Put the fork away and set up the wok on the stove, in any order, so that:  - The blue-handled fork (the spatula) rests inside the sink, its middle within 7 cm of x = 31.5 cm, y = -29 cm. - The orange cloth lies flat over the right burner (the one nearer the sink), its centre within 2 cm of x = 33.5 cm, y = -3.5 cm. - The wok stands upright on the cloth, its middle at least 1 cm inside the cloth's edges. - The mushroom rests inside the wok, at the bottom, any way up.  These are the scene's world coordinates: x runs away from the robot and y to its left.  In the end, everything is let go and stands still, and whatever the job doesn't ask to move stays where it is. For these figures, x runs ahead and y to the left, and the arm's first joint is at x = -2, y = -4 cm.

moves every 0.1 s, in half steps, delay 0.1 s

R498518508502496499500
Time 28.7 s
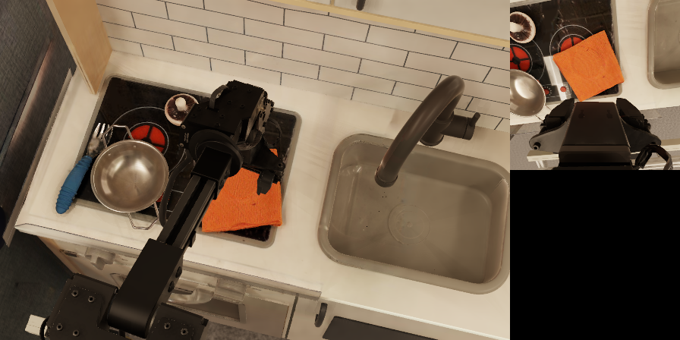C568 R496686327497600495407499537051

R497534520506492499500
R495556530507486497500
R492578535505478497500
R491568529502482499500
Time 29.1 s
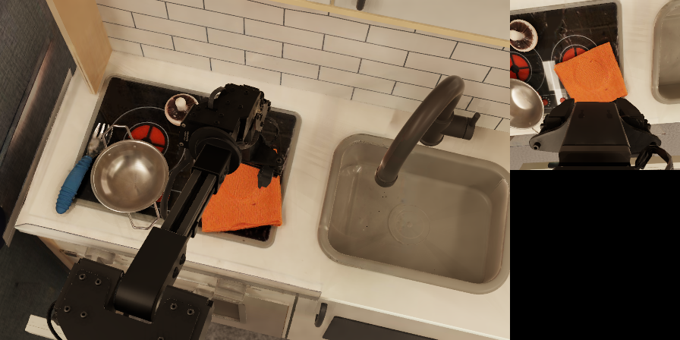C568 R495692332499600499405499531051

R494548519500490500500
R497522514
R500508508
R501500506
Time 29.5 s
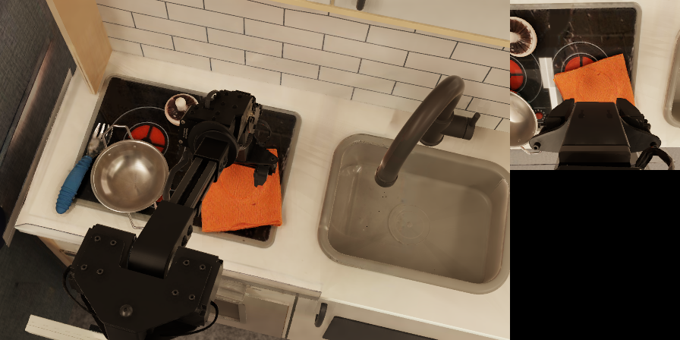C568 R494701334500600499403500525051

R501500504
R503500507
R503498507
hold
hold
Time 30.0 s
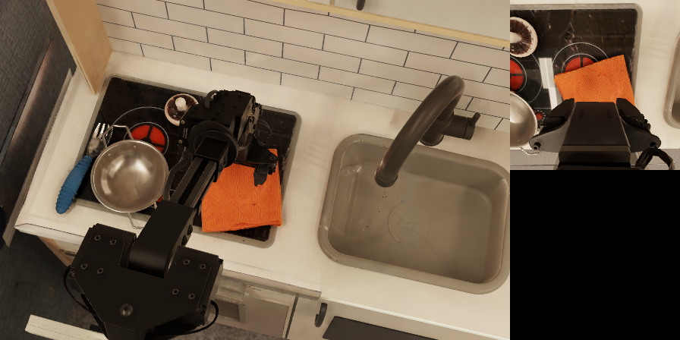C568 R494701335500600499403500524051

hold
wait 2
R502518500
R502536500
R502540499
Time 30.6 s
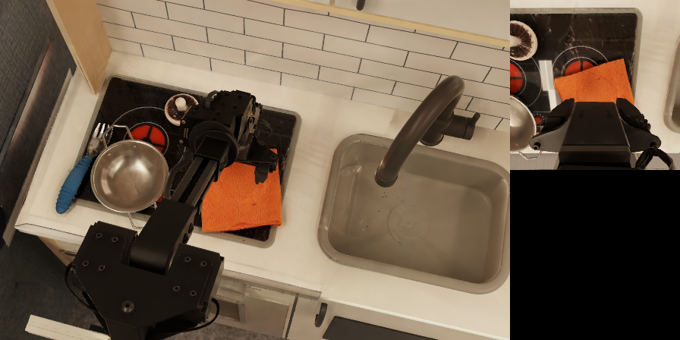C568 R495702336501600501403500524051

R500540492
R499534496
R499532496
R495518511500488500500
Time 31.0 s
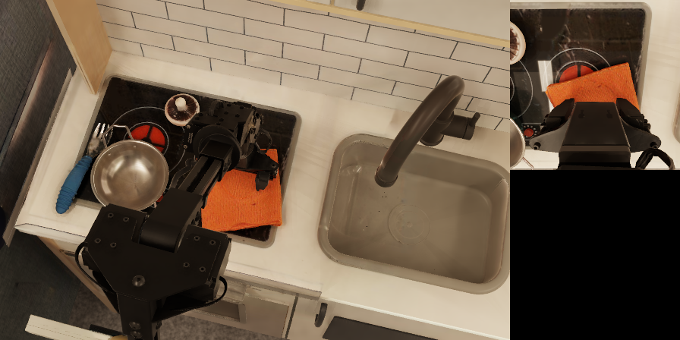C568 R495709336500600501403500524051

R489508528500476500500
R484508542498466500500
R479512546496460501500
R478512540496466501500
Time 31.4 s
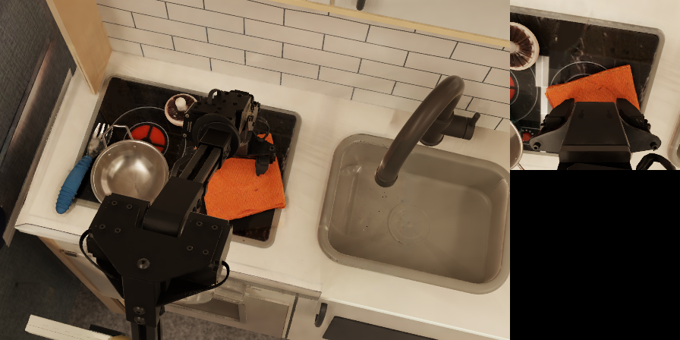C568 R494710342501600502400501506051

R482512533496474501500
R488486518498484501500
R493464503
R494452499
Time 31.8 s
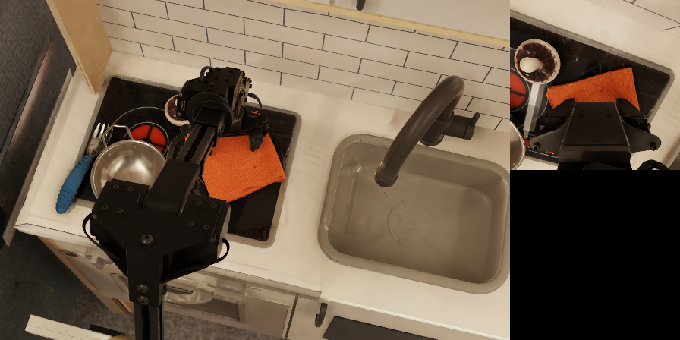C568 R492710347500600500401500490051

R497446503
R499460506
R497484503
R498494501
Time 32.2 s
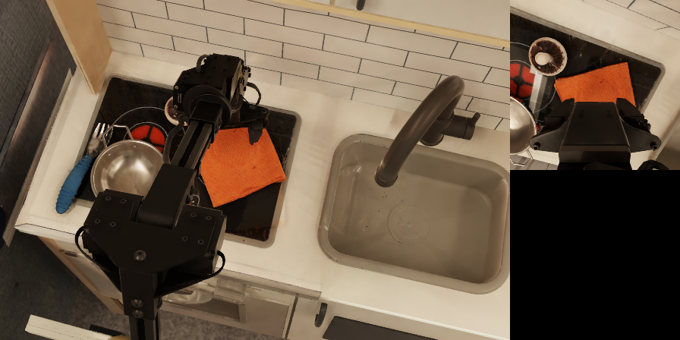C568 R492703347500600500401500490051

R498494500
R496496499
R498496500
R498496500
hold
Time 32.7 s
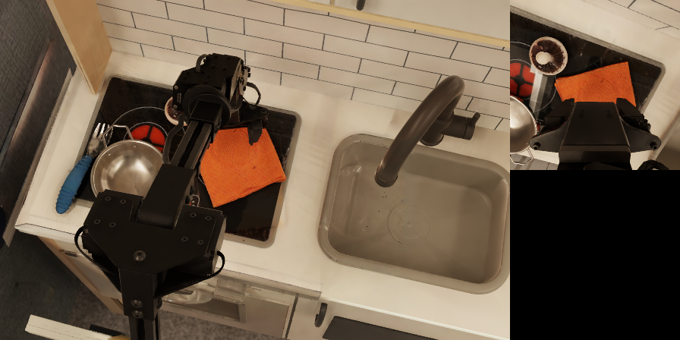C568 R492703347500600499401500489051

hold
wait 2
R491486494499500504500
R482470490499500506500
R453466473497500522489
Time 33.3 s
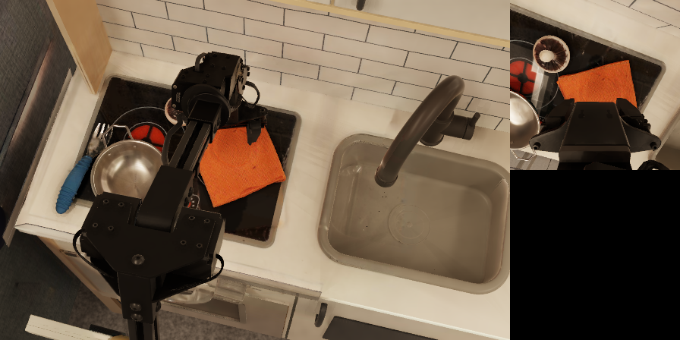C568 R491700346499600499401499490051

R430470457496498536489
R427486452496500536486
R431504453494500536491
R452514466497500522500
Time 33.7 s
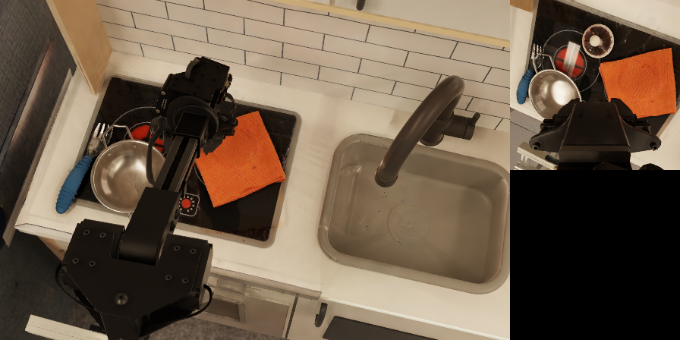C568 R478695340476597498404476489034

R474522478
R488514489
R495508495
hold
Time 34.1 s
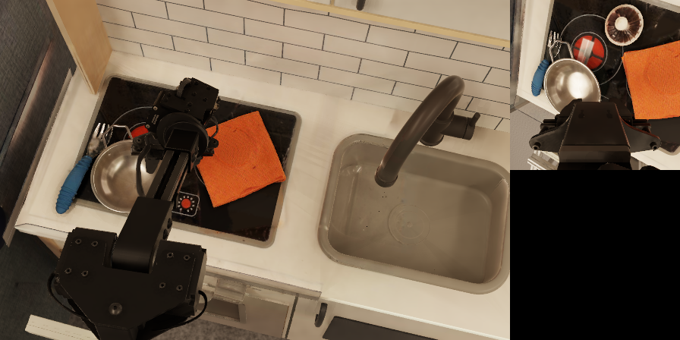C568 R473697336470595496405469489032

hold
hold
hold
hold
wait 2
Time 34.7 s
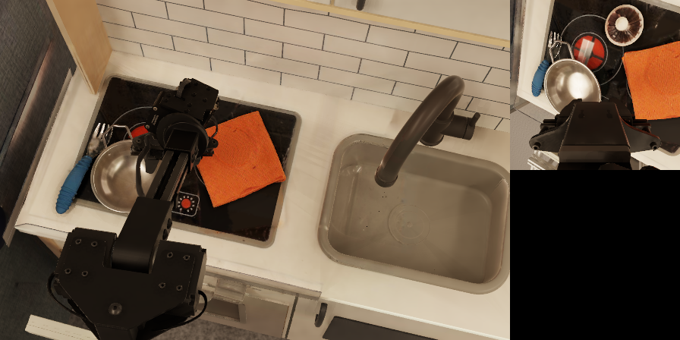C568 R472698336470595496405469489032

hold
R499520498
R497538497
R495542495
R493542494
R489536495
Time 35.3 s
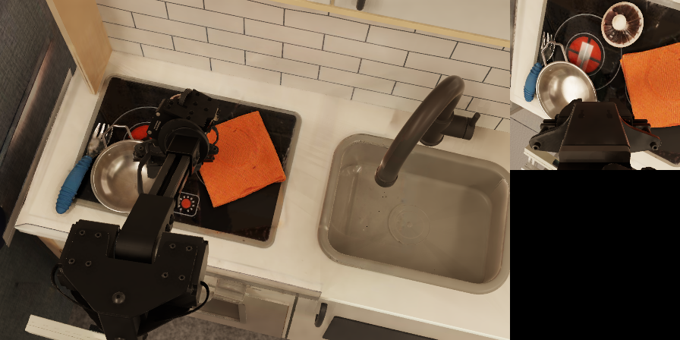C568 R472703336470595498405470489032

R488532497
R490520498496498499469
R495508497496500499469
R499504498498500500483
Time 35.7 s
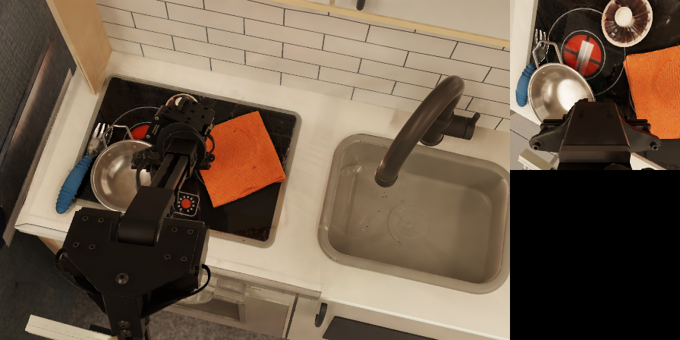C568 R471708335469595497405469489012

R498502500498500500495
R498502500498500500495
R499502498500500500495
R500482500
R500462500
R500456500
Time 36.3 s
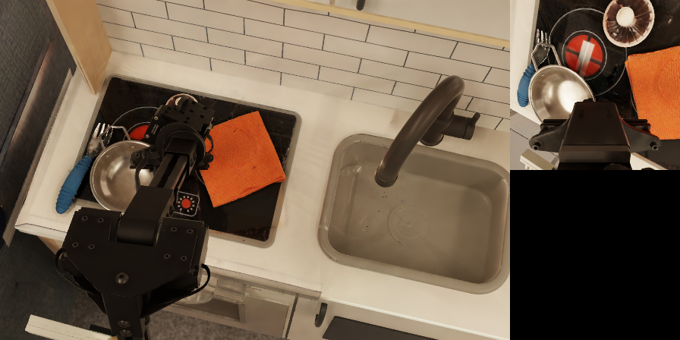C568 R470707335469595496406469490006

R500450502
R499468504
R501484504
R501494502
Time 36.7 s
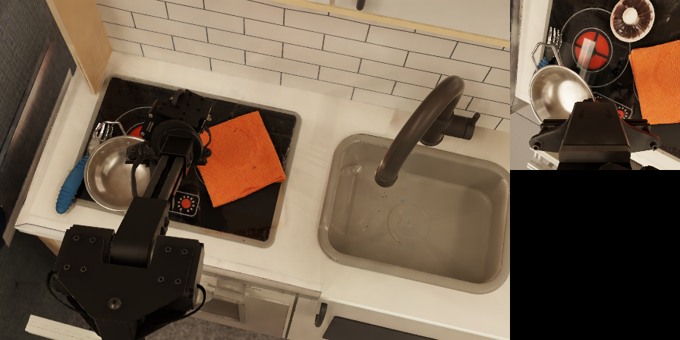C568 R470701334469595496406469490006

R501494502
R500494502
R501494502
R501494502
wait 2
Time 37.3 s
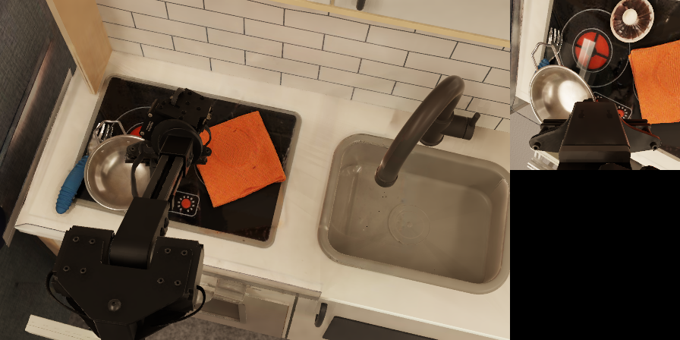C568 R470700334469595496406469490006

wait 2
R519500506
R539500509
R574502519
R603504524
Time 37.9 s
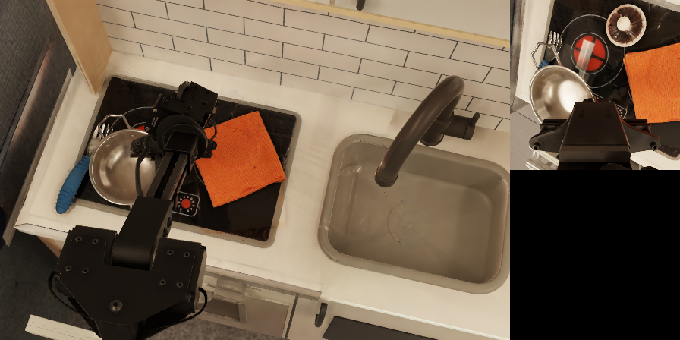C568 R474699336469595496406469488006

R619506528
R623508527
R602514522
R581520515
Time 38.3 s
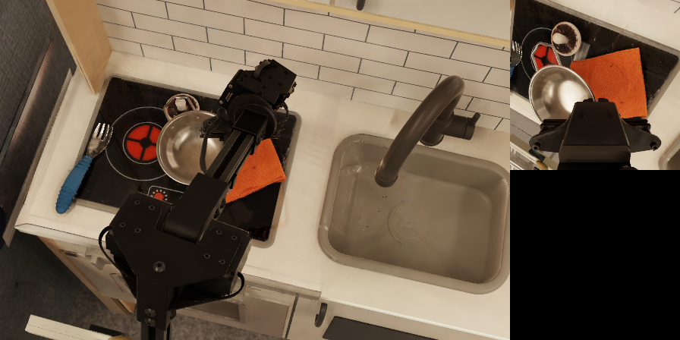C568 R495698342470595497406469488006

R548530505
R527538500
R513538499
R508534500
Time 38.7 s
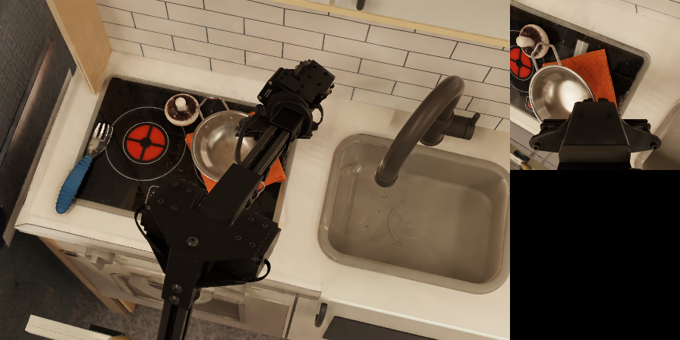C568 R503703344469595496406468490006

R506520499500500500518
R505512497498500501518
R505506497500500502514
R505506497
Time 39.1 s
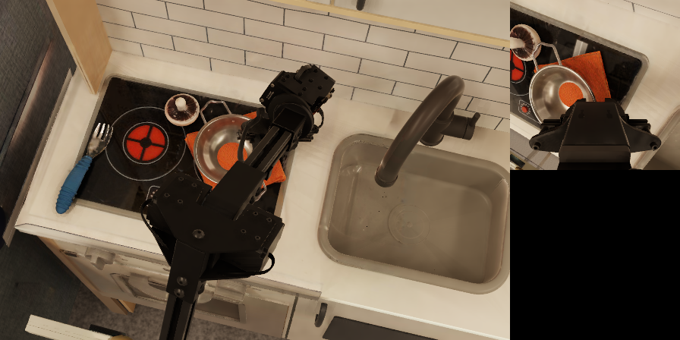C568 R503706344469595496406469489023

R504506499
R504506499
R503506497
hold
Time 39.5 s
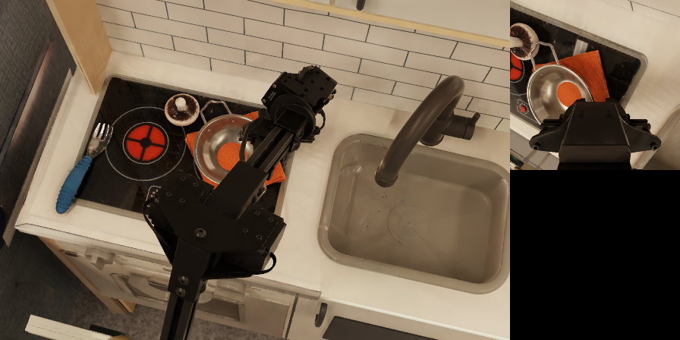C568 R504706344469595495406468489024

hold
hold
hold
hold
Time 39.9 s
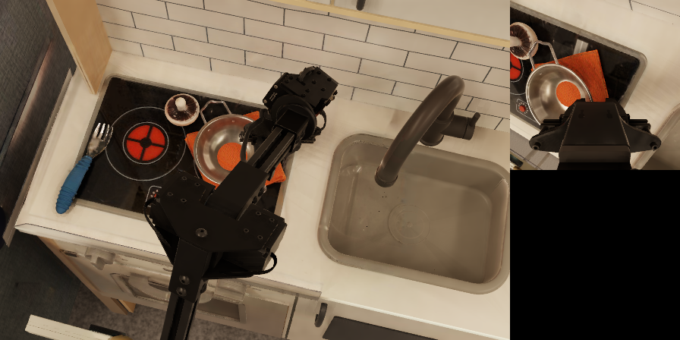C568 R504707344469595495406468489024

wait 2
R505478503
R507458504
R491442510503490495500
R474434516504482491500
R447446527508466483505
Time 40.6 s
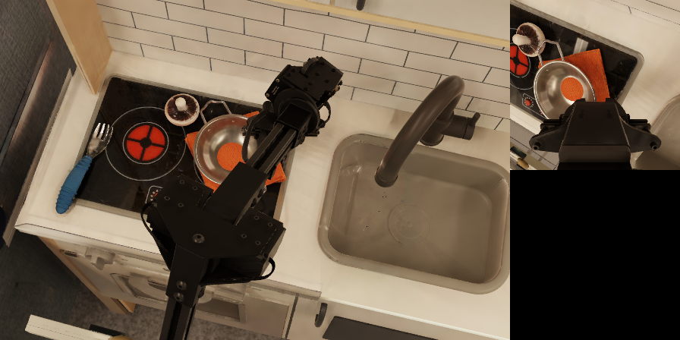C568 R505700344470595494406469486024

R417464538513446478505
R395480547514432475508
R385490551515424471505
R395498545514434476505
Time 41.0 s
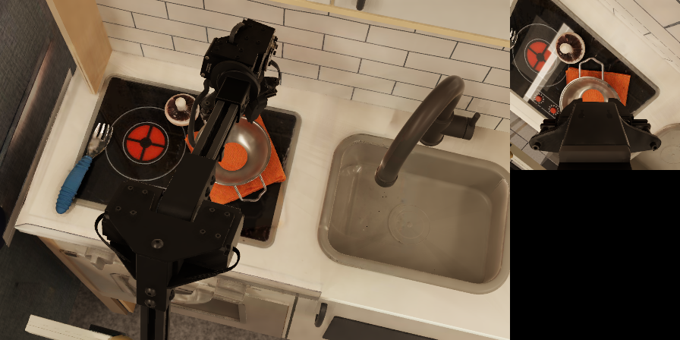C568 R491695351488599493414486452032

R411502537510450482500
R441510523506474491500
R458518513502490499500
R478514507
